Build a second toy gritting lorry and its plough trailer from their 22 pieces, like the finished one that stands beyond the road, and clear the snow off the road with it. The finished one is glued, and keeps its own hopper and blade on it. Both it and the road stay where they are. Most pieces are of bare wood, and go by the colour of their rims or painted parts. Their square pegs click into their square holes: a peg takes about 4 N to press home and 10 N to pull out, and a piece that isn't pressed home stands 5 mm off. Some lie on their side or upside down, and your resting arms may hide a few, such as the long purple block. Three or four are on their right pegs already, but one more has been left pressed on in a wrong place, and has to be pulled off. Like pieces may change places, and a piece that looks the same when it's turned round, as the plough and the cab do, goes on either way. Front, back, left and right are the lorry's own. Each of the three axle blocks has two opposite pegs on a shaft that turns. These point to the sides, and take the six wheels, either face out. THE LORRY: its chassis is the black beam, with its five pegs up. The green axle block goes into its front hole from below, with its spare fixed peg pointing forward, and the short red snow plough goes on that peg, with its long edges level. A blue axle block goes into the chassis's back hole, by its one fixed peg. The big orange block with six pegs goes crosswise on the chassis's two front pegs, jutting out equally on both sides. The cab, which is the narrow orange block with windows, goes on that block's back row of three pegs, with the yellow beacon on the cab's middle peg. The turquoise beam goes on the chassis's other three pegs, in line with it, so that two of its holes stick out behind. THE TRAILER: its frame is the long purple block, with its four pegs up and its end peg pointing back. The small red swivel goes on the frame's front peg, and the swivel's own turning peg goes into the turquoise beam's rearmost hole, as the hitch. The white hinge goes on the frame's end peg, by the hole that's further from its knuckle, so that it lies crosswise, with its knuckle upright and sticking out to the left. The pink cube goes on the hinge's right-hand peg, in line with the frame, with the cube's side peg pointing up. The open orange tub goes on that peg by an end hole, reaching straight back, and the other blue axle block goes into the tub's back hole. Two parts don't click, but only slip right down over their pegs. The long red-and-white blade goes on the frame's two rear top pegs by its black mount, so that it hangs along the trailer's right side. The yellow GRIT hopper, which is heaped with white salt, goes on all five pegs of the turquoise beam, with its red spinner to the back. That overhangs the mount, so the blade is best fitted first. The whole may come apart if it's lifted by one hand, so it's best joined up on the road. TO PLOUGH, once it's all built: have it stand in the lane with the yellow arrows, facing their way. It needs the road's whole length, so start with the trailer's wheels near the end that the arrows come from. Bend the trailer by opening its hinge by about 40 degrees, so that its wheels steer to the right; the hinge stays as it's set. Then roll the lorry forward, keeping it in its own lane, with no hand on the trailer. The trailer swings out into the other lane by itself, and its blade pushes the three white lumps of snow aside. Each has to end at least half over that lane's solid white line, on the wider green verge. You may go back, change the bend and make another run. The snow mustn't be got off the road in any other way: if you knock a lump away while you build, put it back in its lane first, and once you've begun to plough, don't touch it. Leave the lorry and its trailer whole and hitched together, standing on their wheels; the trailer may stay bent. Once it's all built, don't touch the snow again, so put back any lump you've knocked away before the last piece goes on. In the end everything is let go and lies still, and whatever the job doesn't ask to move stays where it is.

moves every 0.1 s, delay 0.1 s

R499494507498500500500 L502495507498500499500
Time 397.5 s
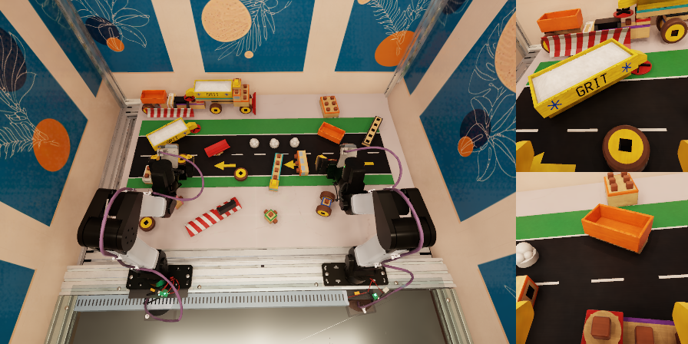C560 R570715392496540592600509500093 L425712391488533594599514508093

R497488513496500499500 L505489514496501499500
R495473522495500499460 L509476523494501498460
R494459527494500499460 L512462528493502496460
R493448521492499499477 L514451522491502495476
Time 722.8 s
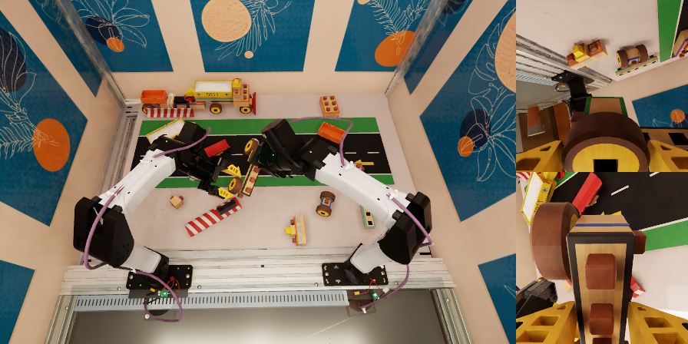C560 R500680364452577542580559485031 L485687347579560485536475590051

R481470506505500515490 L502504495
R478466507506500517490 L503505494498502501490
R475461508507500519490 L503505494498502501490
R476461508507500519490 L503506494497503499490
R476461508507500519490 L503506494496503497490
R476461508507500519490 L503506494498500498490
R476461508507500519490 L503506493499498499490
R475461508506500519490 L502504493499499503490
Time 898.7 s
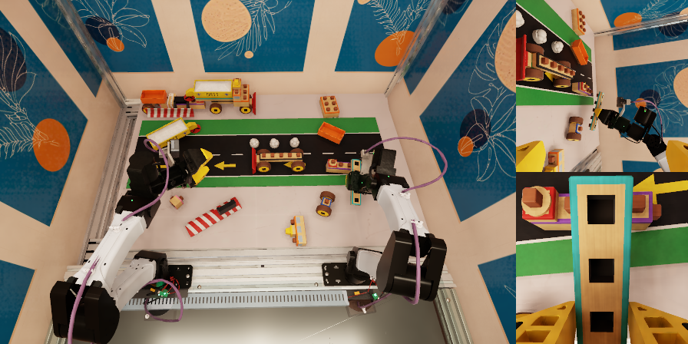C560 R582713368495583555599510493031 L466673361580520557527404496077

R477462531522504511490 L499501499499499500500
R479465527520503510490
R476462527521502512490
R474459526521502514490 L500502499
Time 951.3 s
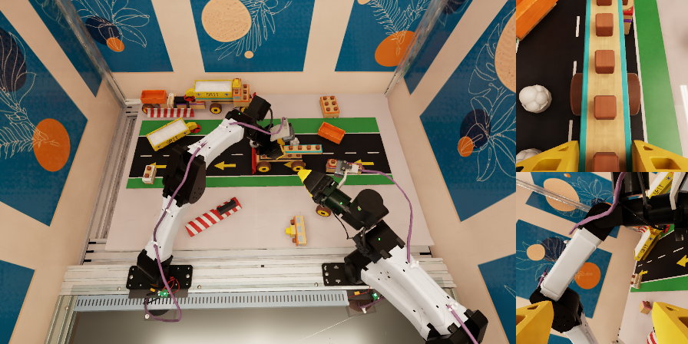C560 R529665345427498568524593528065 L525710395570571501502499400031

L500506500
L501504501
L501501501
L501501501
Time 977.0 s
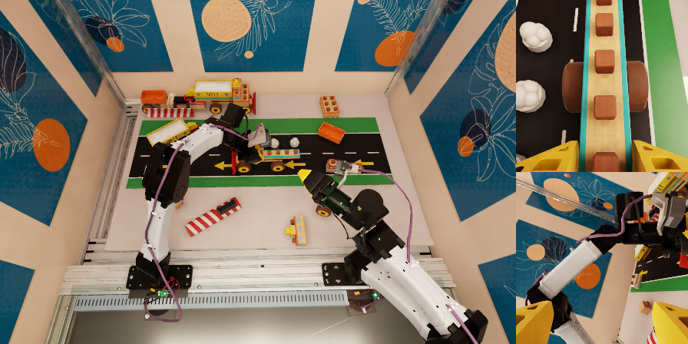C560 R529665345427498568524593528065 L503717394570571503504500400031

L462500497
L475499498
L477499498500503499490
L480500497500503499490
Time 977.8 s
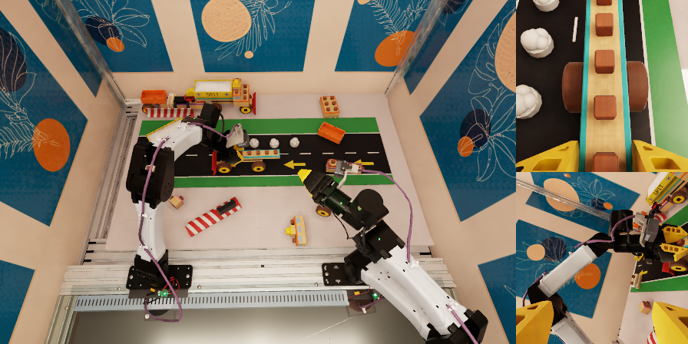C560 R529665345427498568524593528065 L487717394570571503504500400031

L489499497
L489500498
L491500498
L492499498
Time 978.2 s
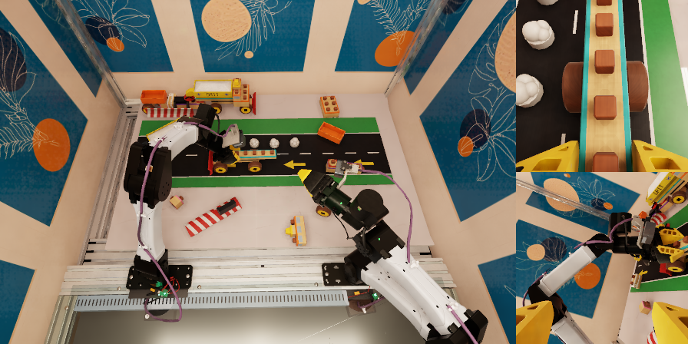C560 R529665345427498568524593528065 L483717394570571503503500400031

L491500498
L491499498
L493500498
L496500498
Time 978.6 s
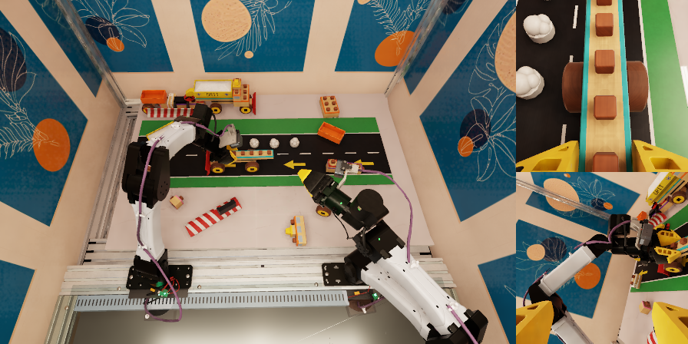C560 R529665345427498568524593528065 L481717394570571503503500400031

L499499498
L500500498
hold
L500499498
hold
L500499498
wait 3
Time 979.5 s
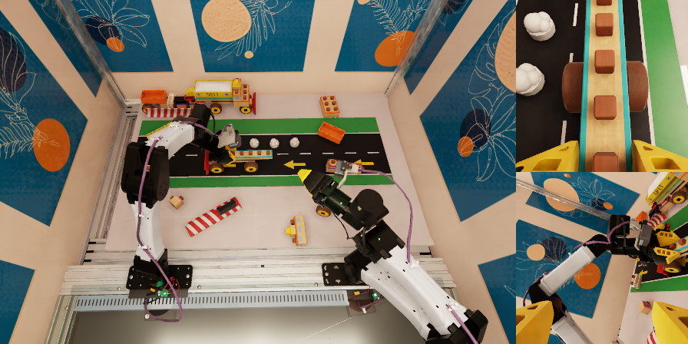C560 R529665345427498568524593528065 L481717394570571502503501400031

hold
hold
hold
hold
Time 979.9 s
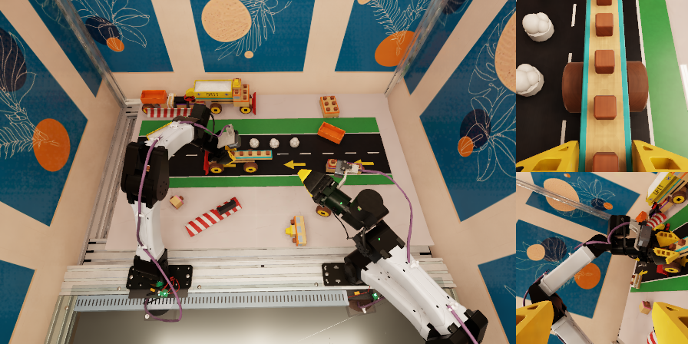C560 R529665345427498568524593528065 L480717394571571502501501400031

hold
hold
L501500500499500500535
L501500500499500500535
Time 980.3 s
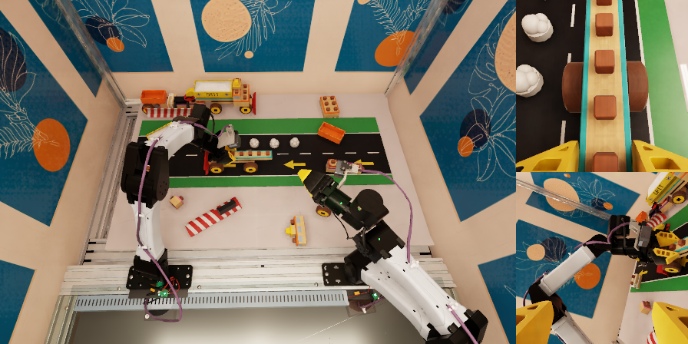C560 R529665345427498568524593528065 L480717393571571502501501400035

L501500500499500500529
L502499502
L502499503
L502499504
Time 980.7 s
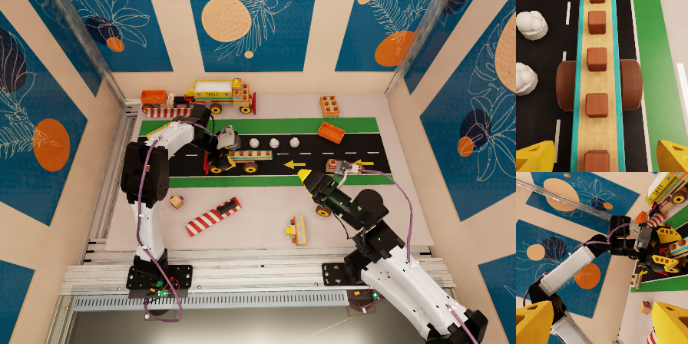C560 R529665345427498568524593528065 L480717392570571500501500400064

L502499504
L495492504
L489485504
L480476503501497501500
L474467503501496502500
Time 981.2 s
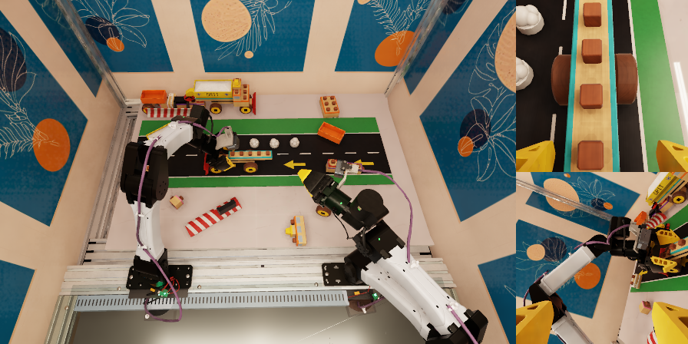C560 R529665345427498568524593528065 L477718391569572498501497400064

L474463497500493507512
L475463492499490511512
L475471485497487516507
L473480482494483519500
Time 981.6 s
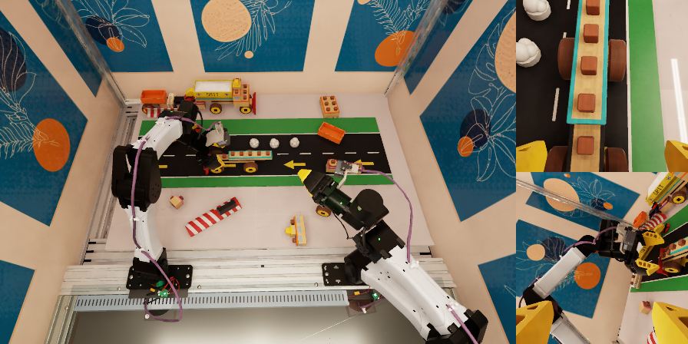C560 R529665345427498568524593528065 L469708389565576502507496400075

L469491479491480521500
L467499476489478522500
L466504476488478523500
L466504477489478523500
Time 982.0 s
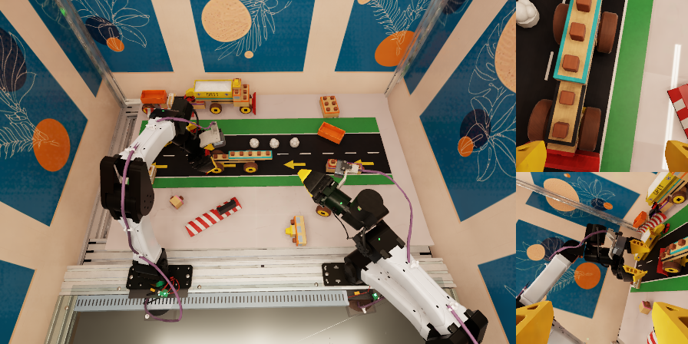C560 R529665345427498568524593528065 L461706381549587504524491403076

L466506478489478523500
L465507477490478523500
L465509476490479524500
L464509476490479524500
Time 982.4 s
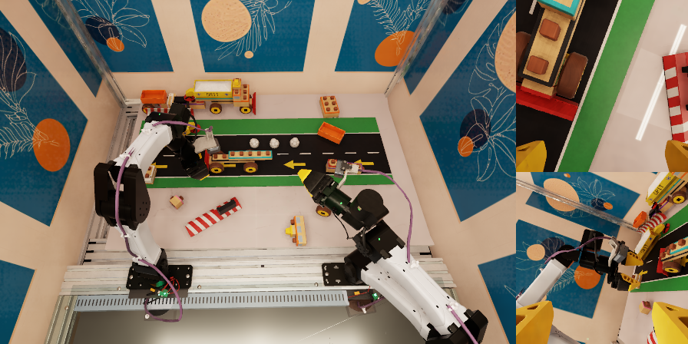C560 R529665345427498568524593528065 L452708374531595500542486410076

L464509476490480525500
L464509475490481525500
L463509475491482526500
L463508474491483527500
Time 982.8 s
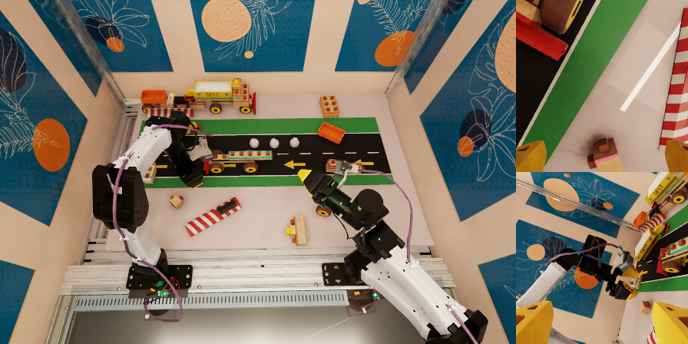C560 R529665345427498568524593528065 L443712366512599491558486420076

L464507475492484527500
L467505478494486525500
L473503483496489521500
L479505488498492517500
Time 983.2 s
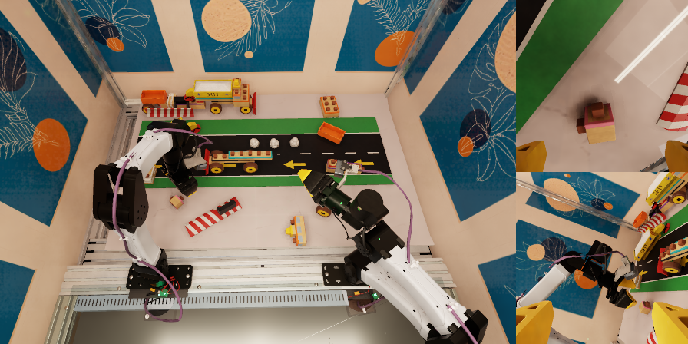C560 R529665345427498568524593528065 L435715359495598482569491428076

L483506491499494514500
L486508493500495512500
L488507496501496510500
L490507500503497508500
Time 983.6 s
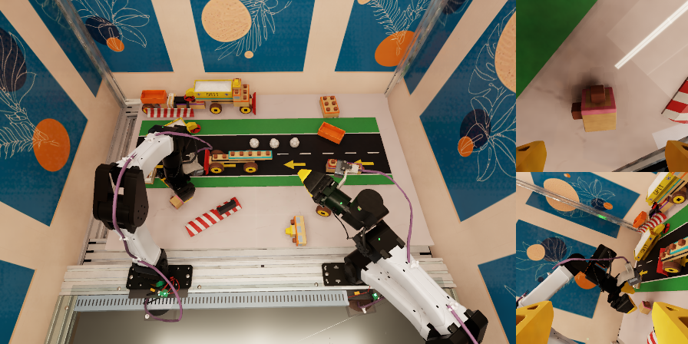C560 R529665345427498568524593528065 L432718355489597477572492431076

L491507503504498507500
L492508506505498507500
L493506508506498506500
L493505509506498506500
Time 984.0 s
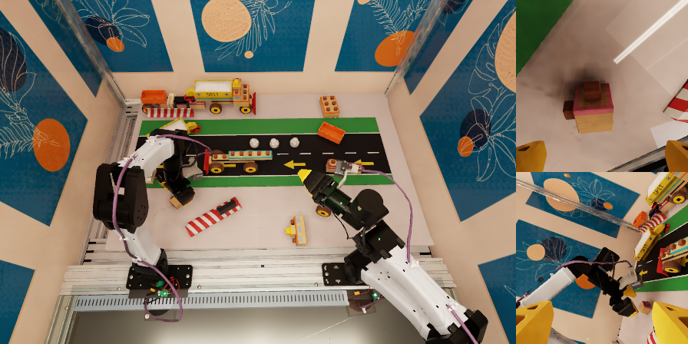C560 R529665345427498568524593528065 L431720354487596476572492431076

L494504508506498506500
L494503508506498506500
L494502508506498506500
L494501509506498506500
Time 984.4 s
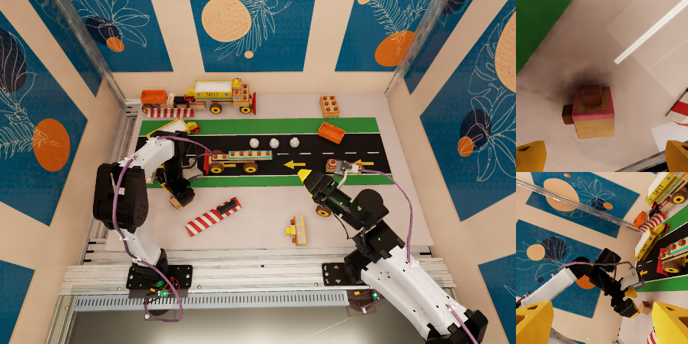C560 R529665345427498568524593528065 L431721353487596476572492431076

L494500509506498506500
L494500508505498506500
L494500508505498506500
L494500508505498506500
L494500508505498506500
L494500508505498506500
L494500508505498506500
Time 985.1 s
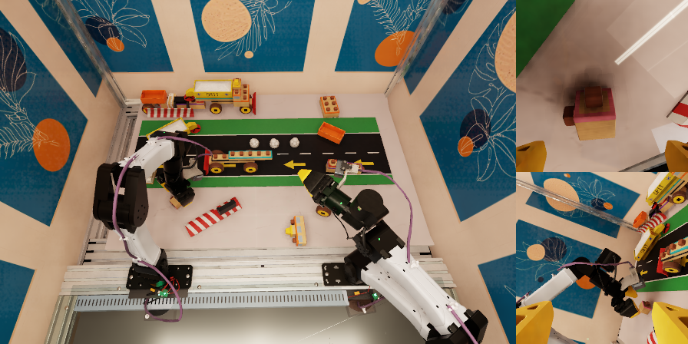C560 R529665345427498568524593528065 L431721354487596477572494431076

L495500507505498505500
L497500505503499503500
L498499503
hold
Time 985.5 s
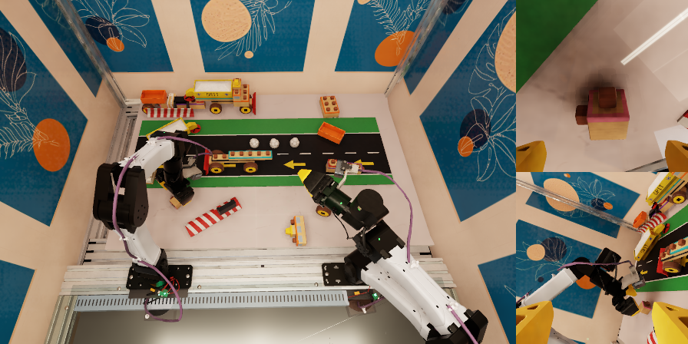C560 R529665345427498568524593528065 L429722355483596479574498432076

hold
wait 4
L498506500501499500500
L496513499
L497513498
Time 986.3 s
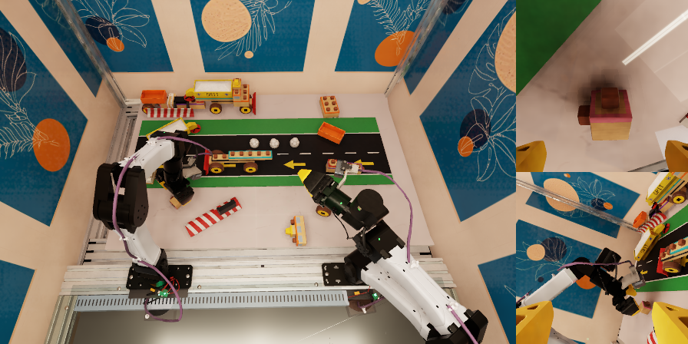C560 R529665345427498568524593528065 L429723355483596480574499432076

L497514498
L497514499
L496514498
L496513498
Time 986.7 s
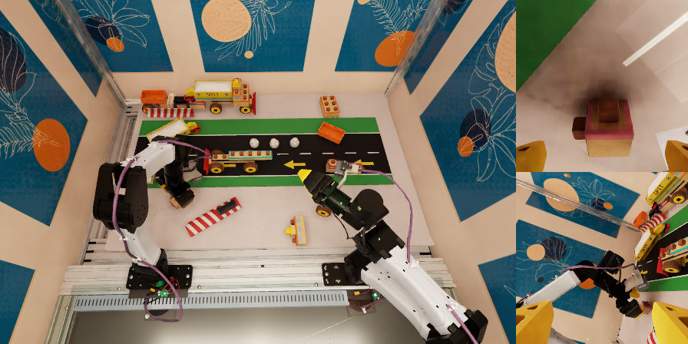C560 R529665345427498568524593528065 L429726354483597480574499432076

L496512499
L496512499
L496511498
L496511498
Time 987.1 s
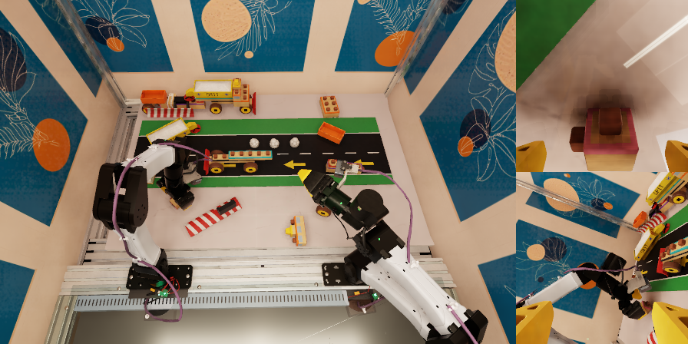C560 R529665345427498568524593528065 L428729354483597482574500433076

L496512497
L497510497
L497508497
L497507498
